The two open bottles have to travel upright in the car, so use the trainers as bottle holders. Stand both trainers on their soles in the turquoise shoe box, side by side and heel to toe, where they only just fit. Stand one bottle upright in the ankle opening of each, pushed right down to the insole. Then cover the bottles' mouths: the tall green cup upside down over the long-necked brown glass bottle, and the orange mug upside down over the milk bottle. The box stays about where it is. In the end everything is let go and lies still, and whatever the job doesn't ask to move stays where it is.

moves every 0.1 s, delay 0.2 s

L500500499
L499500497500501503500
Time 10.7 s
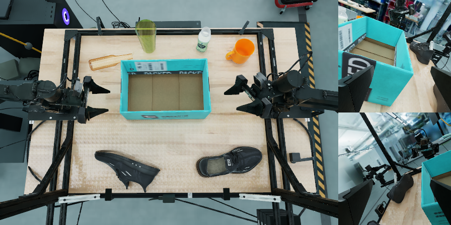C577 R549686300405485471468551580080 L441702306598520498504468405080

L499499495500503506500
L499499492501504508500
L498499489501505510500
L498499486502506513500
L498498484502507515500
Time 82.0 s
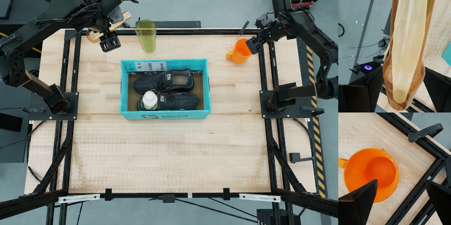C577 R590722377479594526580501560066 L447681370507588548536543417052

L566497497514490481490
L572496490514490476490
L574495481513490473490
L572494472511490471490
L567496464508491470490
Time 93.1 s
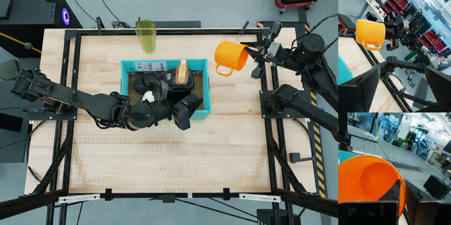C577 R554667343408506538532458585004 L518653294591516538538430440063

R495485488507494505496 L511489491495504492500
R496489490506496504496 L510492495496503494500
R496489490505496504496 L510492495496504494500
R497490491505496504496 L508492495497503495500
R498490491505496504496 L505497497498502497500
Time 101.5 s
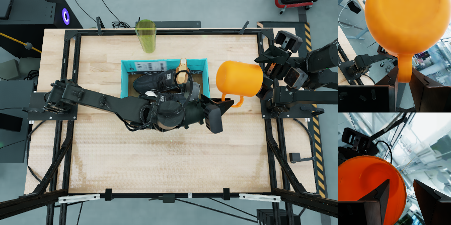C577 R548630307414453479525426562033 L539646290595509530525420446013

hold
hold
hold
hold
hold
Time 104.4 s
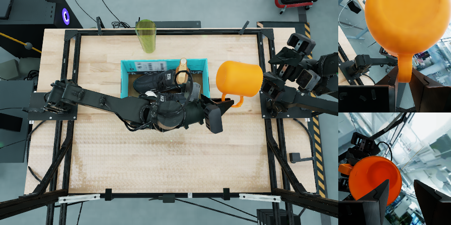C577 R558634307414454479524426562034 L539646290595509530525420446013

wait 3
L494494505505501503490
L488488510509503506490
L485484514512503507490
L486485514512503508490
L492491508508502505490
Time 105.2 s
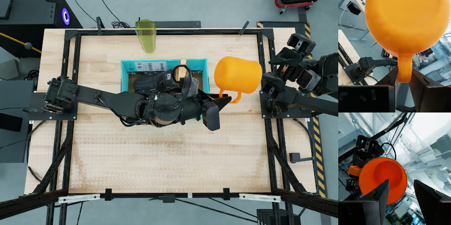C577 R558634307414454479524426562034 L535642293595512528527427437013

L497497503503501501490
hold
hold
hold
hold
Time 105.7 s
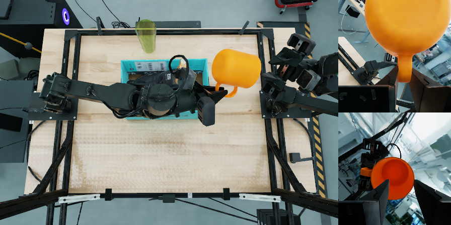C577 R558634307414454479524426562034 L533640296595513527529433432013

L498501501501500502490
L494508504505502507490
L488517509510504513490
L480527514514506519490
L471535517516508524490
L462541519517510528490
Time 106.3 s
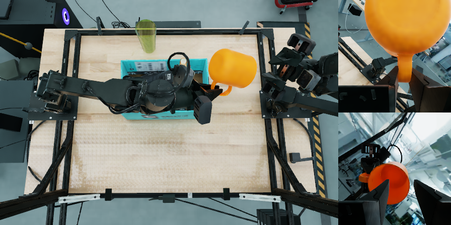C577 R558634307414454479524426562034 L528645299594525525535446423013

L452546519518513531490
L443548517516515533490
L435547515513517533490
L429545513510518532490
L427541509507518529490
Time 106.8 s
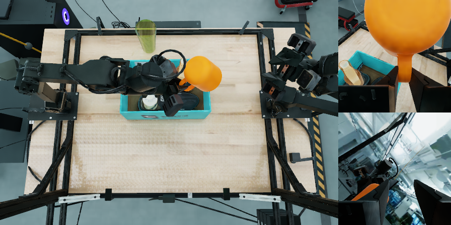C577 R558634307414454479525426562034 L503666309574565516531489406013

L429537505504517527490
L434529502501515523490
L444522500499513519490
L458516498499510513490
L475509499499505508490
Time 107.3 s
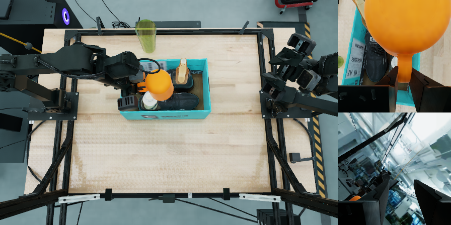C577 R558634307414454479525426562034 L472680312545589505507502400013

L490504499499502503490
L498501500
hold
hold
hold
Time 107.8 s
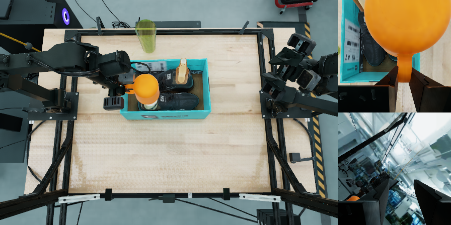C577 R558634307414454479525426562034 L463683312537593501500501400013

hold
L499506499
L498512499
L499516498
L499515499
L499512500
L497512499
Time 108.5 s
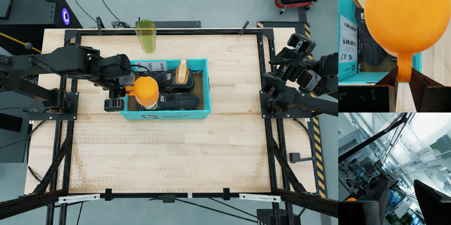C577 R558634307414454479525426562034 L462687311536593500499501400013

L497513499
L496515500
L496514501
L497509501
L496509500
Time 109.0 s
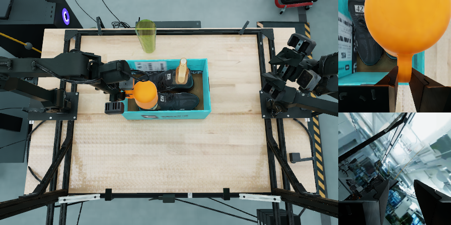C577 R558634307414454479525426562034 L461694310536593500499501400013

L494510499
L493511499
L493510499
L495507500
L498507500
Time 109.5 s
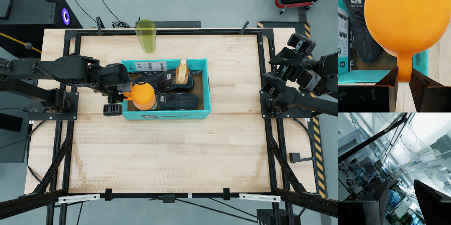C577 R558634307414454479525426562034 L458699310537593500499501400013

L499508501
L499510500
L499509500
L500508501
L500506501
